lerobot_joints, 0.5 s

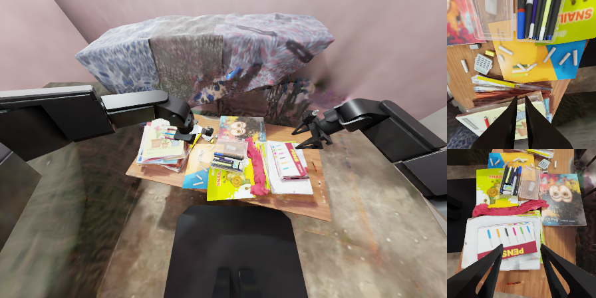R joints -30 46 30 -84 -61 71 64, 497 -239 167, 3 58 -81, 100 -6 0, 63. L joints 68 -39 -93 87 54 -45 -66, 525 187 122, 2 3 -100, -99 16 -2, 13. Torso joints 200. Base. Camera 217 23 572, 51 4 -86, 2 -100 -4
{"right_j1.pos": -30.1, "right_j2.pos": 46.4, "right_j3.pos": 30.1, "right_j4.pos": -83.5, "right_j5.pos": -61.3, "right_j6.pos": 71.3, "right_j7.pos": 63.6, "right_grip.pos": 63, "left_j1.pos": 68.0, "left_j2.pos": -38.9, "left_j3.pos": -93.0, "left_j4.pos": 87.4, "left_j5.pos": 53.8, "left_j6.pos": -44.5, "left_j7.pos": -66.1, "left_grip.pos": 13, "t1.pos": 200.0, "forward.pos": 0.0, "left.pos": 0.0, "turn_left.pos": 0.0}

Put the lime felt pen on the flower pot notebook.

{"right_j1.pos": -30.1, "right_j2.pos": 46.4, "right_j3.pos": 30.1, "right_j4.pos": -83.5, "right_j5.pos": -61.3, "right_j6.pos": 71.3, "right_j7.pos": 63.6, "right_grip.pos": 63, "left_j1.pos": 62.1, "left_j2.pos": -26.0, "left_j3.pos": -93.1, "left_j4.pos": 92.9, "left_j5.pos": 54.7, "left_j6.pos": -30.9, "left_j7.pos": -74.5, "left_grip.pos": 13, "t1.pos": 200.0, "forward.pos": 0.0, "left.pos": 0.0, "turn_left.pos": 0.0}
